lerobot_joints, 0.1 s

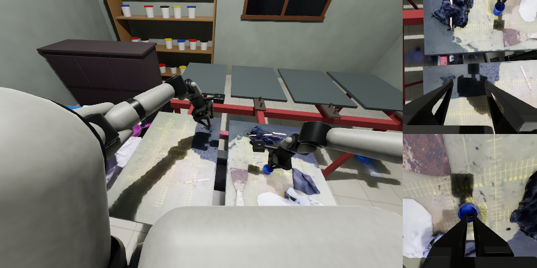R joints -38 75 -61 -129 14 53 -38, 382 -232 34, 5 12 -99, 94 -34 1, 11. L joints -47 27 -43 -86 -5 21 -80, 561 18 129, -12 -47 -87, -97 23 1, 64. Torso joints 688. Base. Camera 65 58 553, 70 0 -72, 0 -100 0
{"right_j1.pos": -38.2, "right_j2.pos": 74.7, "right_j3.pos": -60.7, "right_j4.pos": -128.5, "right_j5.pos": 14.1, "right_j6.pos": 52.6, "right_j7.pos": -37.6, "right_grip.pos": 12, "left_j1.pos": -47.2, "left_j2.pos": 26.9, "left_j3.pos": -43.0, "left_j4.pos": -86.1, "left_j5.pos": -5.5, "left_j6.pos": 21.0, "left_j7.pos": -79.5, "left_grip.pos": 71, "t1.pos": 688.3, "forward.pos": 0.0, "left.pos": 0.0, "turn_left.pos": 0.0}

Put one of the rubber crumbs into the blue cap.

{"right_j1.pos": -37.4, "right_j2.pos": 73.9, "right_j3.pos": -60.7, "right_j4.pos": -127.6, "right_j5.pos": 13.7, "right_j6.pos": 52.3, "right_j7.pos": -37.6, "right_grip.pos": 26, "left_j1.pos": -47.2, "left_j2.pos": 26.9, "left_j3.pos": -43.0, "left_j4.pos": -86.1, "left_j5.pos": -5.5, "left_j6.pos": 21.0, "left_j7.pos": -79.5, "left_grip.pos": 72, "t1.pos": 688.3, "forward.pos": 0.0, "left.pos": 0.0, "turn_left.pos": 0.0}
